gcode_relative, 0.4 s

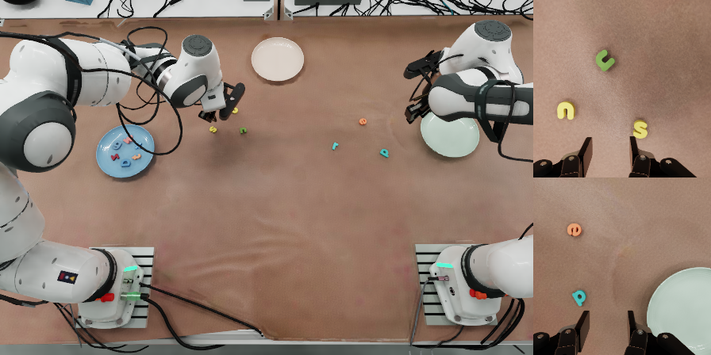R 442 -404 155, 0 1 -100, 41 -91 -1, 44. L 517 225 64, 3 2 -100, -87 49 -2, 43. Camera -36 52 1027, 32 1 -95, -1 -100 -1

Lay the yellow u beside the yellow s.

T1 G91 G1 X0.0 Y0.0 Z0.0 A0.0 B0.0 C0.0 S43.8
T2 G91 G1 X32.0 Y-32.2 Z-0.4 A0.0 B0.2 C-0.9 S43.0
